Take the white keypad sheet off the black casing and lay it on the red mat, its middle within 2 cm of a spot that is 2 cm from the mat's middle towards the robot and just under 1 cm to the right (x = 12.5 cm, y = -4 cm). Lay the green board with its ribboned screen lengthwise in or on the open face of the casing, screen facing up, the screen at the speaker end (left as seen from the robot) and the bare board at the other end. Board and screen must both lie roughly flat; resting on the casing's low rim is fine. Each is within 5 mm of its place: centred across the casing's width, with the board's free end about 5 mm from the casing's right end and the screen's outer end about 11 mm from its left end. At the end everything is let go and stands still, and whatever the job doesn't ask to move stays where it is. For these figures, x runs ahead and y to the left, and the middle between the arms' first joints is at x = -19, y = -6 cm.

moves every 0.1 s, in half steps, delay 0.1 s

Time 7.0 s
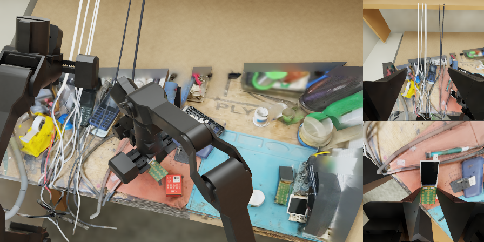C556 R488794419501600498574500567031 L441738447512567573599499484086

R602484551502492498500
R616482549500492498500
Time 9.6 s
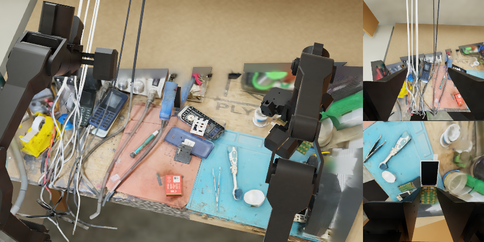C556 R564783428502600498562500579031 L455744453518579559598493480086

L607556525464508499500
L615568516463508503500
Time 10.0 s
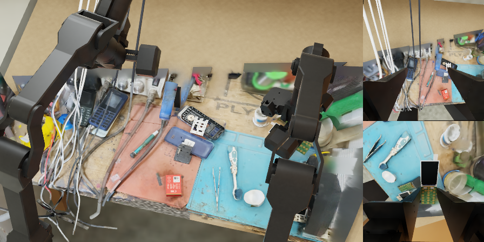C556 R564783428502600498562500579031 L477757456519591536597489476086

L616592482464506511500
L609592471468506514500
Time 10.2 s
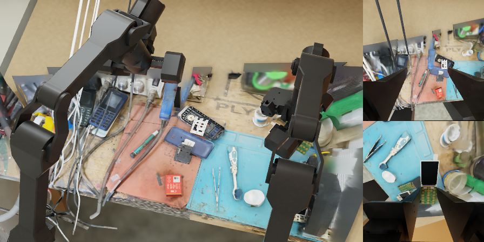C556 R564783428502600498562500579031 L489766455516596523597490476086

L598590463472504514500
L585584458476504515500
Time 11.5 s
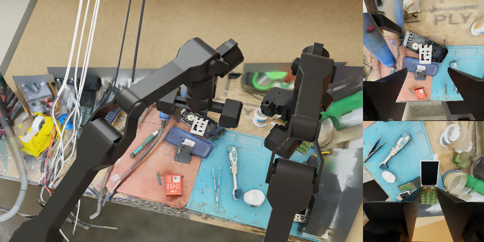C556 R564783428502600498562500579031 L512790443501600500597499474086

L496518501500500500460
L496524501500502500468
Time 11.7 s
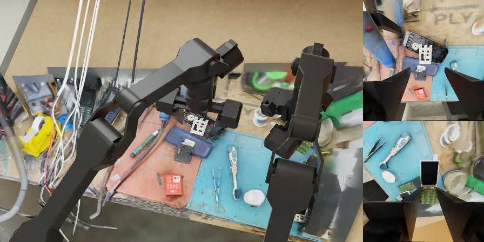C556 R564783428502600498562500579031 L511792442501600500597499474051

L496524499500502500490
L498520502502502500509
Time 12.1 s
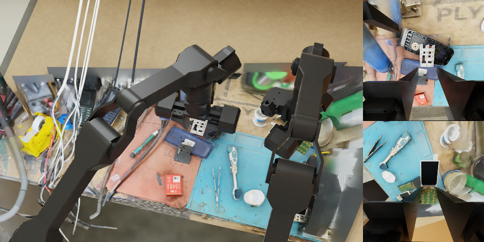C556 R564783428502600498562500579031 L511797442501600500596499473039

L498514500
L498512500
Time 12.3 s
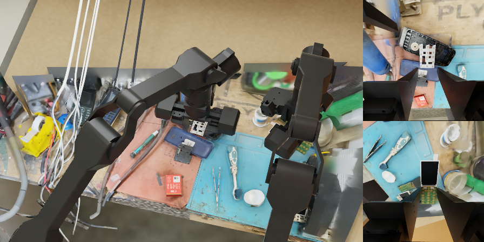C556 R564783428502600498562500579031 L511798442501600500596499473039

L500510500
L500510500
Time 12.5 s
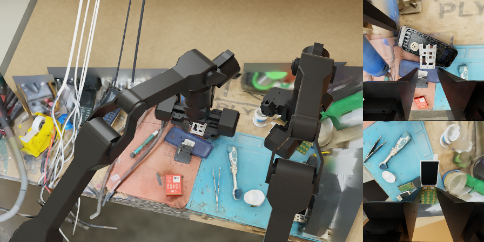C556 R564783428502600498562500579031 L511799442501600500596499473039

L500510502
L500506500
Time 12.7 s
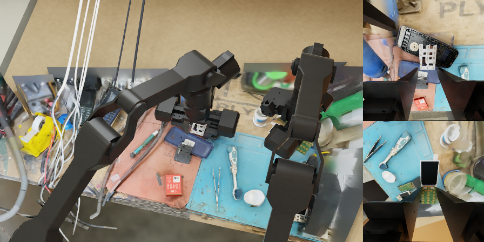C556 R564783428502600498562500579031 L511800442501600500596499473039

hold
L500500500500500500487
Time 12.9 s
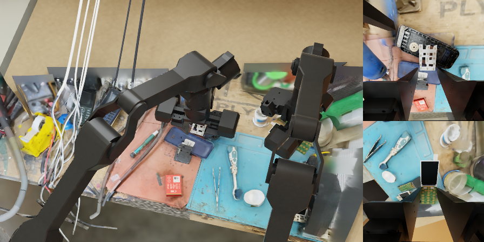C556 R564783428502600498562500579031 L511800442501600500596499473039

L500502500500500500487
hold
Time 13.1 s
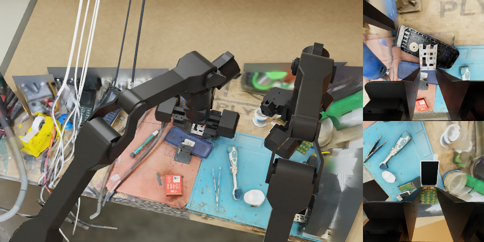C556 R564783428502600498562500579031 L511800442501600500596499473028

hold
hold
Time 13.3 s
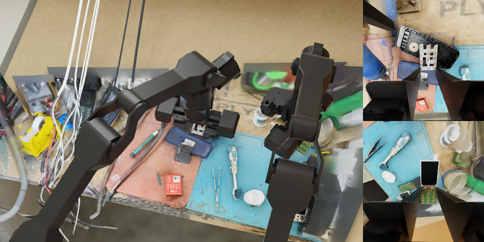C556 R564783428502600498562500579031 L511800442501600500596499473028

hold
L500486500
L498476500
L500480500
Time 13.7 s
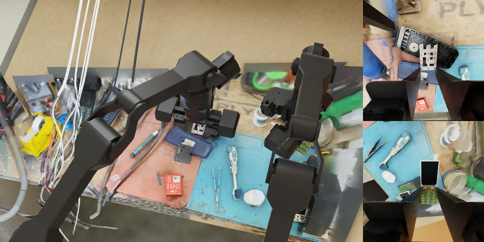C556 R564783428502600498562500579031 L511798442501600500596499473028

L499482492
L498480486
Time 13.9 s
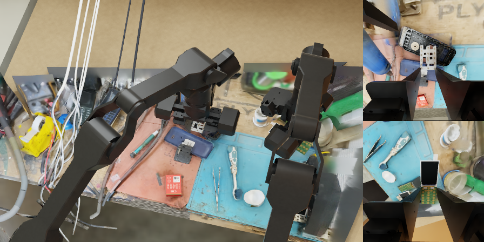C556 R564783428502600498562500579031 L510797442501600500596499473028

L496482485
L496482485
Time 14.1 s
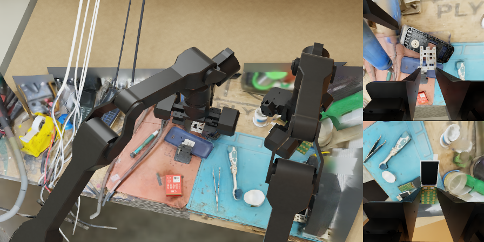C556 R564783428502600498562500579031 L510795440501600500596499472028

L496478483
L498478486
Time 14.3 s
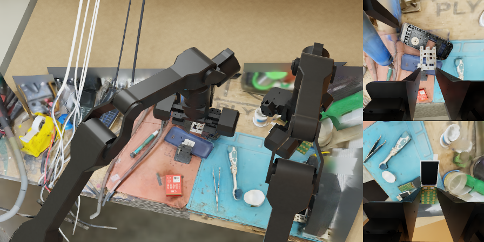C556 R564783428502600498562500579031 L510793439501600500596499472028

L499488492
L501498496
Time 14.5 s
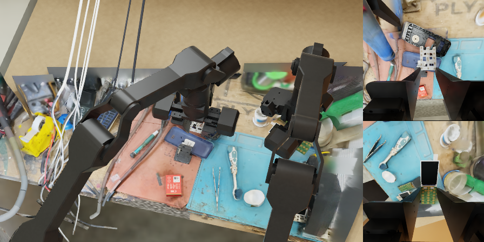C556 R564783428502600498562500579031 L510791438501600500596499472029

hold
hold
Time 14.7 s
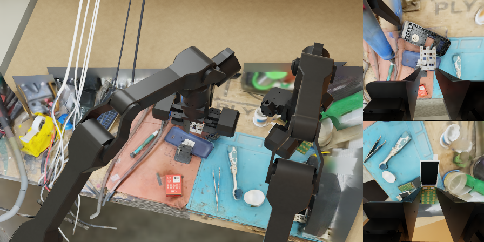C556 R564783428502600498562500579031 L510791438501600500596499472029

hold
L496498497500498500500
L487498492500492500500
L474500482500484500500
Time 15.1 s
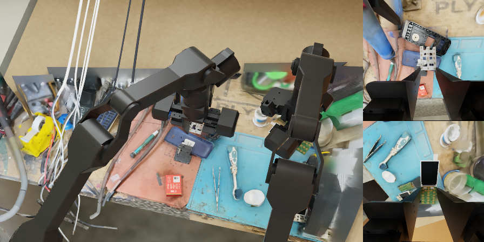C556 R564783428502600498562500579031 L509791437501600500597499474029

L462504472498480500500
L453506463498478498500
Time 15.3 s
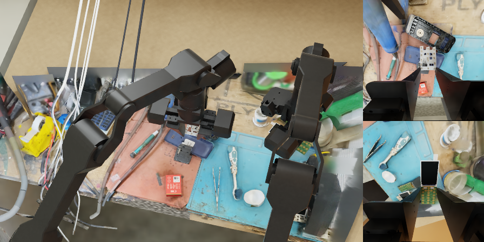C556 R564783428502600498562500579031 L505791434501600500598499481029

L447510458498474498500
L448512456500474500500
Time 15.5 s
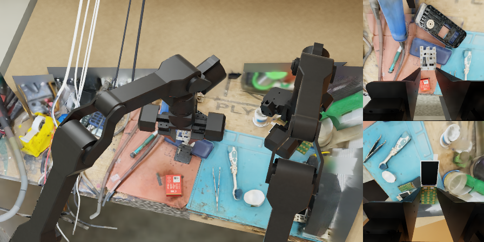C556 R564783428502600498562500579031 L500792430501600500599499490029

L452514457500478500500
L459512464500482500500
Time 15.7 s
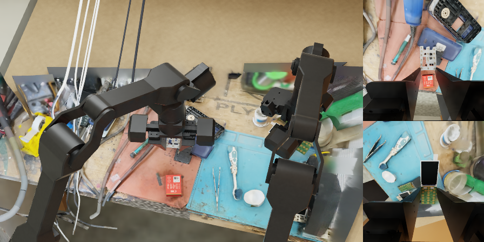C556 R564783428502600498562500579031 L495793426501600500600499498029

L473510478500488500500
L489504492
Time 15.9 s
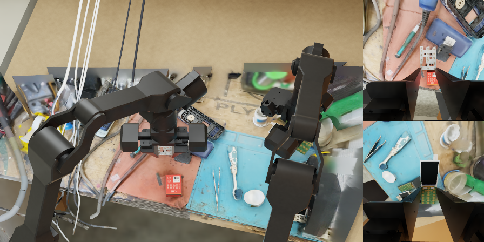C556 R564783428502600498562500579031 L492794423501600500600499503029

hold
hold
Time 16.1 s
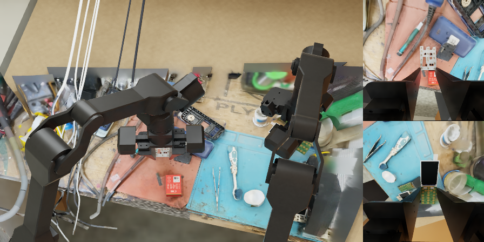C556 R564783428502600498562500579031 L491794423501600500600499504029

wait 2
L499512496
L501522494
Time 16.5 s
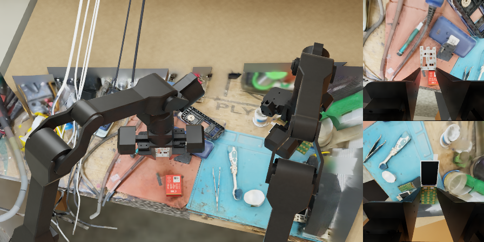C556 R564783428502600498562500579031 L491795423502600500600498503029

L501522494
L501520494
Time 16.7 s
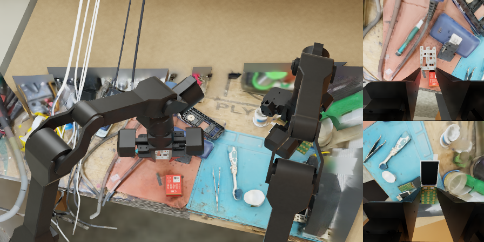C556 R564783428502600498562500579031 L491797422502600500600498503029

L501522494
L501520494
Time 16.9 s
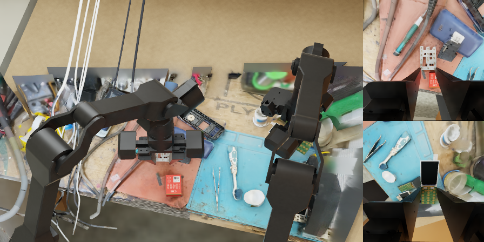C556 R564783428502600498562500579031 L491799422502600500600498503029

L501518496
L501518496
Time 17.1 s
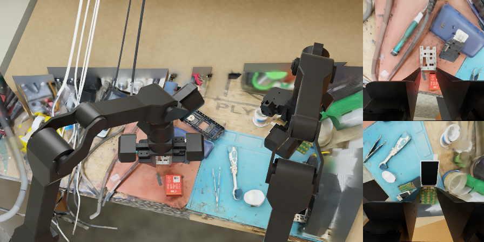C556 R564783428502600498562500579031 L491801421502600500600498503029

L500512498
L500508498
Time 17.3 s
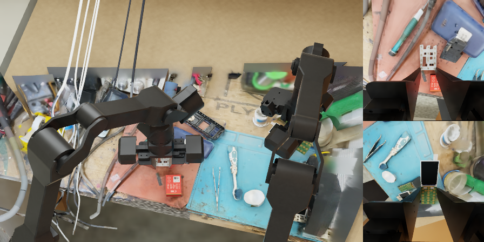C556 R564783428502600498562500579031 L491802421502600500600498503029

L500510500
L498508498
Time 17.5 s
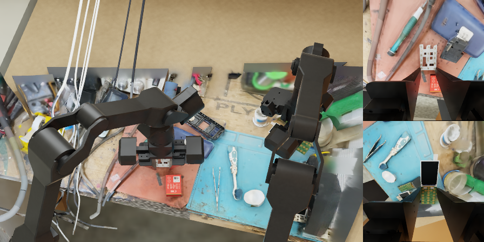C556 R564783428502600498562500579031 L491803421502600500600498503029

L498504498
L500500498500500500514
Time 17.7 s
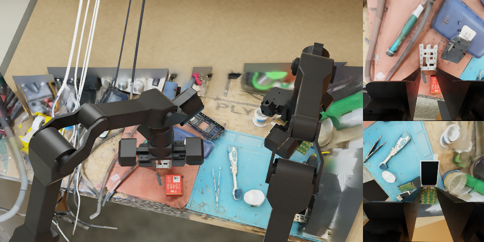C556 R564783428502600498562500579031 L491803421501600500600499503029

L500500498500500500514
L500500500500500500507
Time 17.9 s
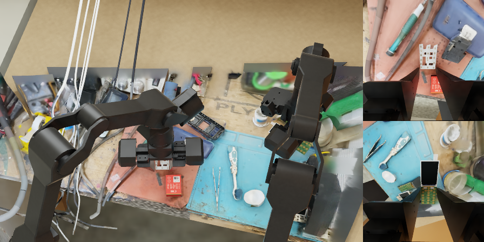C556 R564783428502600498562500579031 L491803421501600500600499503045

hold
L500488500
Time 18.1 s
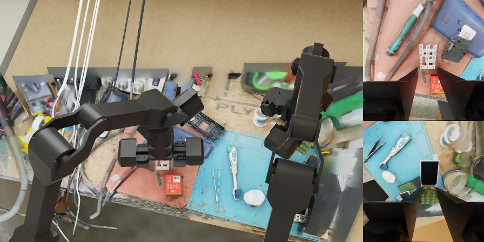C556 R564783428502600498562500579031 L491803421501600500600498503041

L500476500
L500476502
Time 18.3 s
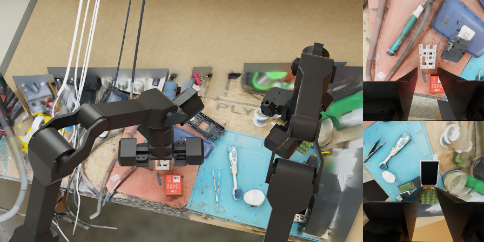C556 R564783428502600498562500579031 L491801421502600500600498503041

L500478500
L502474500
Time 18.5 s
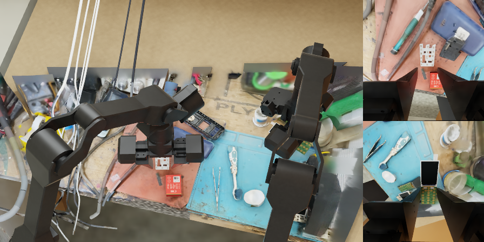C556 R564783428502600498562500579031 L491799421501600500600499503041

L502478500
L500490500
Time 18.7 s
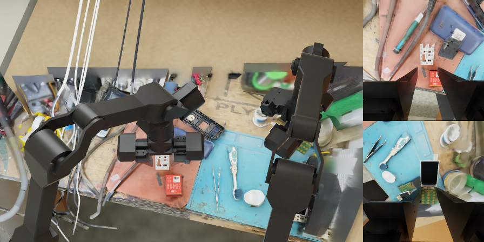C556 R564783428502600498562500579031 L491797421501600500600499503041

hold
hold
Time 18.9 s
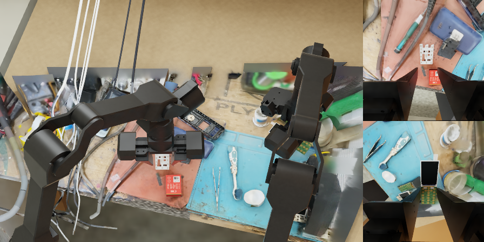C556 R564783428502600498562500579031 L491796421502600500600498503041

hold
L486494498
L454476494
L417460484
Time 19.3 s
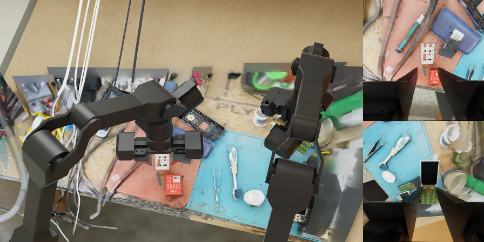C556 R564783428502600498562500579031 L488795420502600501600498503041

L398456475
L408464469
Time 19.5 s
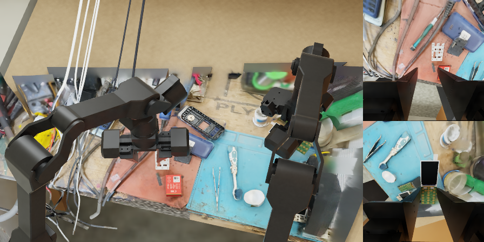C556 R564783428502600498562500579031 L478790418501600501600498503041

L437478475
L473490488
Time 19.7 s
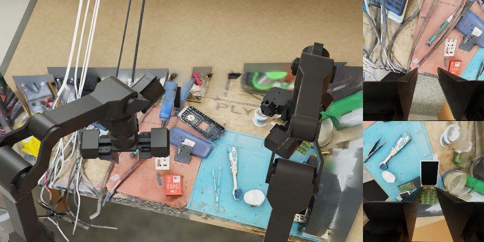C556 R564783428502600498562500579031 L470787415501600501600499503041

L494498497
hold
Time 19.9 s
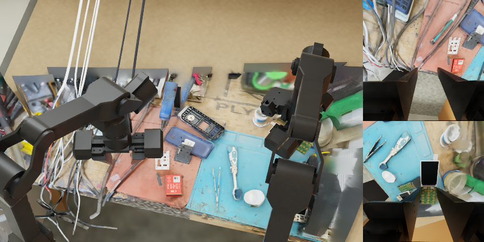C556 R564783428502600498562500579031 L470787415501600501600499503041

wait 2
R486504510
R447514533
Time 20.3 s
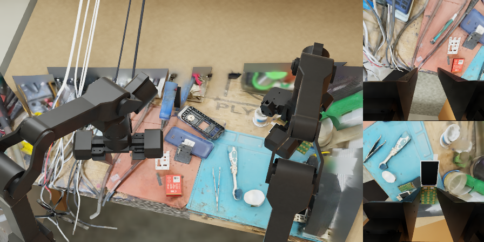C556 R563783428502600498561500579031 L470787415501600501600499503041

R397528556
R358540563500502502500
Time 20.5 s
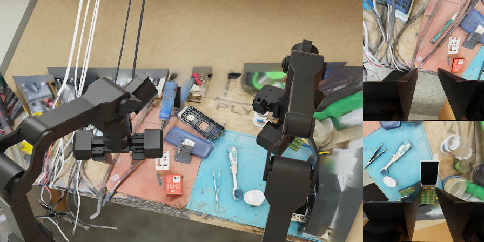C556 R554786434502600498561500579031 L470787415502600501600498503041

R345542555502504502500
R359538538
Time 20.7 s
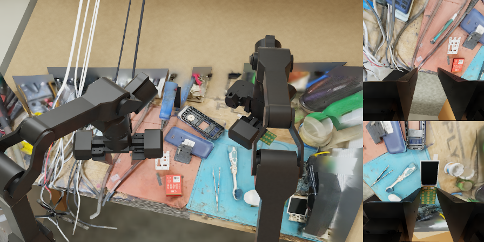C556 R538790439502600498562500578031 L470787415501600500600498503041

R406526521500502502500
R461512507
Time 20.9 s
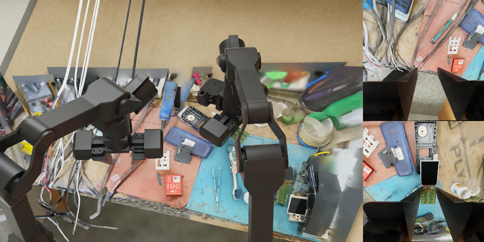C556 R527794441502600499563500578031 L470787415501600500600498503041

R493502503
hold
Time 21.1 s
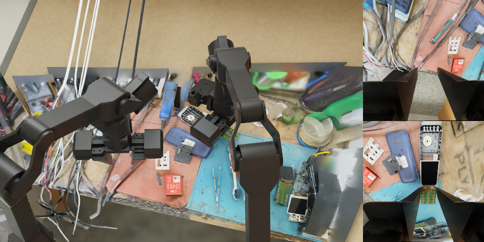C556 R526794442502600498563500578031 L470787415501600500600498503041

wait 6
R488502512
R463510535
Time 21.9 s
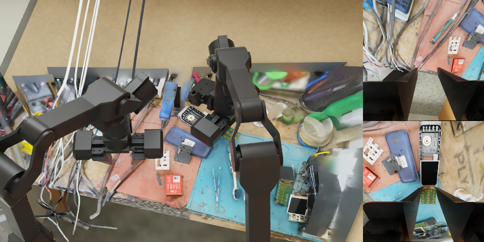C556 R526794443502600499563500578031 L470787415501600500600499503041

R442520550
R448518541
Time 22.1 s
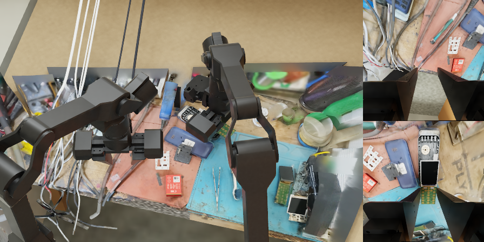C556 R520796447502600499563500578031 L470787415501600500600499503041

R475510521
R495502503
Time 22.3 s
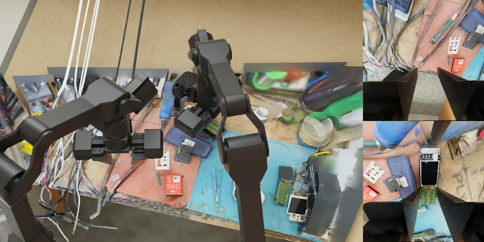C556 R516797450502600498563500578031 L470787415501600500600499503041

R502500500
R502500500
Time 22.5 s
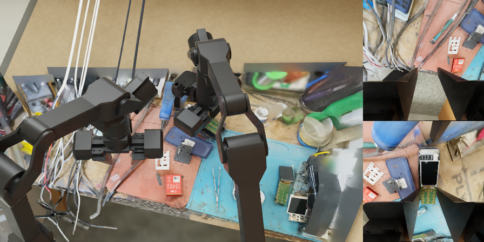C556 R517798450502600498563500577031 L470787415501600500600499503041

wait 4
R500504500
R500510500
R500510500
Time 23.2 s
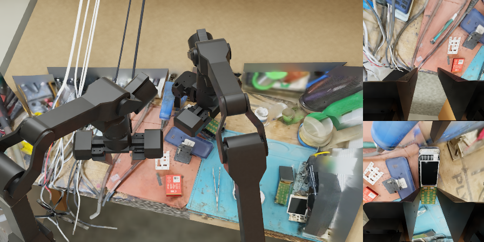C556 R517798450502600498563500577031 L470787415502600500600498503041

R500510500
R500506500
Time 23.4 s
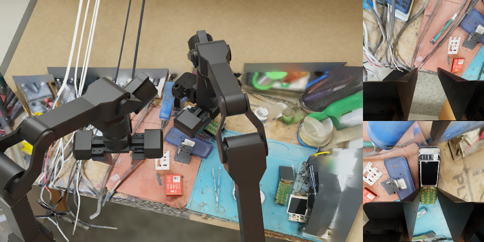C556 R517799450502600498563500577031 L470787415502600500600498503041

hold
R500500500500502500514
